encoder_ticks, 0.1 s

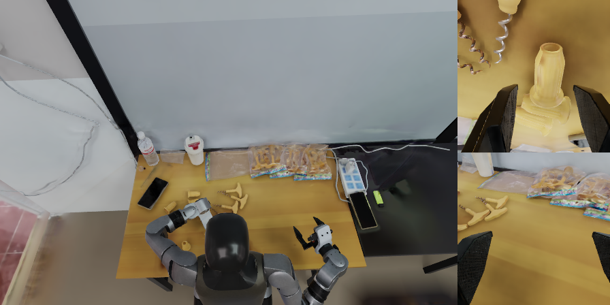R joints 22 -20 -67 -36 30 41 73, 170 -277 181, 89 38 -26, 39 -92 -2, 82. L joints -62 52 -65 -8 42 -1 -81, 294 132 38, 29 16 -94, -48 88 0, 45. Camera -163 -10 1152, 57 1 -82, -2 -100 -2
2295,1826,1282,1636,2389,2518,2879,82,1342,2636,1305,1954,2529,2031,1124,45

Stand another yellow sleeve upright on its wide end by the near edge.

2295,1826,1282,1636,2389,2518,2879,82,1336,2636,1248,1972,2529,2053,1170,46
